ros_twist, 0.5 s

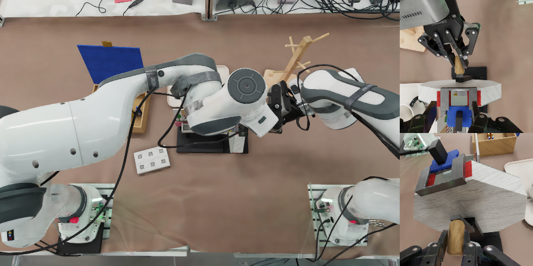R 280 -180 204, -12 67 -73, 98 -1 -18, 23. L 256 -103 320, 22 -15 -96, -97 1 -22, 49. Camera -43 27 1046, 32 1 -95, 0 -100 -1

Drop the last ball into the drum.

right_twist: {linear: {x: 0.000, y: 0.000, z: 0.000}, angular: {x: 0.00, y: 0.00, z: 0.00}}
right_gripper: {position: 0.000}
left_twist: {linear: {x: 0.001, y: 0.052, z: -0.010}, angular: {x: -0.62, y: 0.00, z: -0.14}}
left_gripper: {position: 0.050}
